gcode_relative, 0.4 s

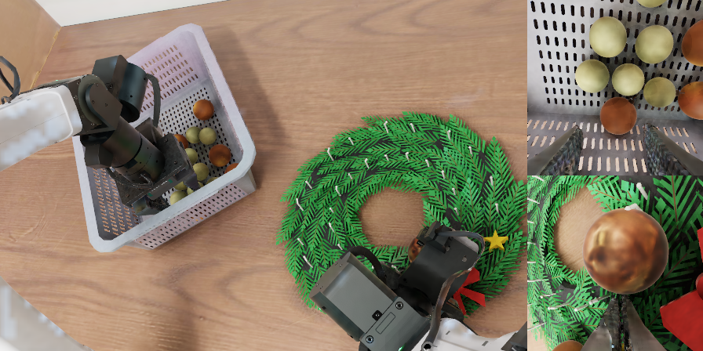R 213 -49 30, 60 24 -76, -32 -80 -51, 0. L 310 282 64, 1 -3 -100, 61 -79 3, 46. Camera -2 -201 699, 43 44 -79, 21 -90 -39

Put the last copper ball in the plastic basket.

T1 G91 G1 X0.0 Y0.0 Z-1.0
T2 G91 G1 X1.6 Y0.5 Z2.5 A0.1 B-0.5 C0.0 S46.3
